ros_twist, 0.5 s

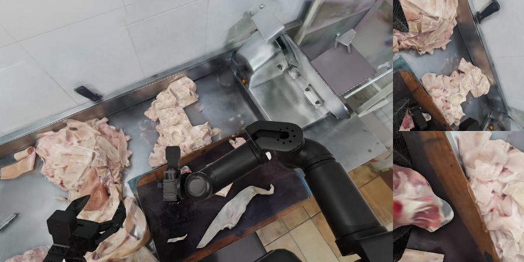R 397 29 37, 18 -9 -98, -40 -92 1, 85. L 419 237 246, 64 -45 -62, -57 -82 0, 95. Camera 227 33 964, 34 -16 -93, -43 -90 0

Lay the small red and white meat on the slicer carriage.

right_twist: {linear: {x: 0.099, y: -0.108, z: 0.173}, angular: {x: -0.10, y: -0.23, z: -0.01}}
right_gripper: {position: 0.044}
left_twist: {linear: {x: 0.000, y: 0.000, z: 0.000}, angular: {x: 0.00, y: 0.00, z: 0.00}}
left_gripper: {position: 0.095}
